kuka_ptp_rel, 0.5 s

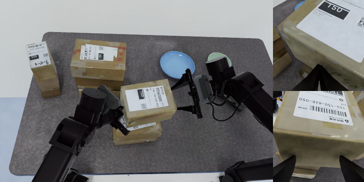R joints 27 81 81 -53 -45 -65, 246 -40 284, 5 82 -57, 95 15 29, 64. L joints -26 49 61 -49 17 16, 215 142 278, 54 -59 -60, -76 -65 -4, 0. Camera -116 189 911, 53 -14 -84, -8 -99 11

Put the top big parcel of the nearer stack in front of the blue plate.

R: PTP_REL {A1 -10.98, A2 3.14, A3 7.42, A4 -14.22, A5 -4.10, A6 -12.08}
R: GRIP(63.0)
L: PTP_REL {A1 -7.42, A2 11.96, A3 8.07, A4 3.95, A5 -3.74, A6 -2.35}
